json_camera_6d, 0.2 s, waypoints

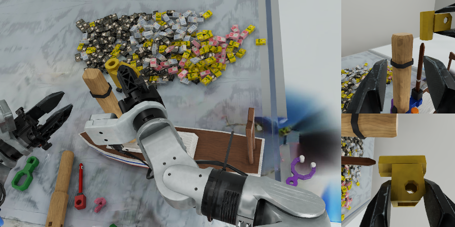R -73 -61 584, -38 -66 65, -24 -60 -76, 30. L -194 -20 634, 75 -66 7, 58 60 -56, 37. Camera 717, -21 -55 -81
{"right": {"position": [-0.073, -0.061, 0.584], "rotation": [-0.891, 0.448, -0.070, -0.244, -0.604, -0.758], "gripper": 0.030}, "left": {"position": [-0.194, -0.020, 0.634], "rotation": [-0.328, -0.454, -0.828, 0.579, 0.596, -0.556], "gripper": 0.037}}

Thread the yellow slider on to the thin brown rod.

{"right": {"position": [-0.076, -0.067, 0.585], "rotation": [-0.889, 0.451, -0.082, -0.215, -0.569, -0.793], "gripper": 0.000}, "left": {"position": [-0.195, -0.021, 0.634], "rotation": [-0.323, -0.454, -0.831, 0.590, 0.590, -0.551], "gripper": 0.038}}
